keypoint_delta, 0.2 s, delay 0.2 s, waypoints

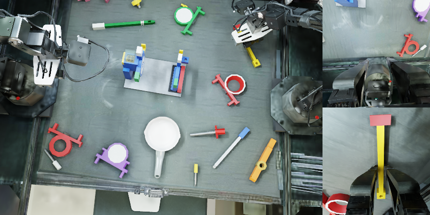R 316 1015 476, 1 100 1, 92 -2 39, 10. L -263 768 288, 12 99 -1, -7 0 -100, 32. Camera 1031, 0 97 23, 100 0 0

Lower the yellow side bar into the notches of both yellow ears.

R482450510505500504487500496 L500500501500500496500500505
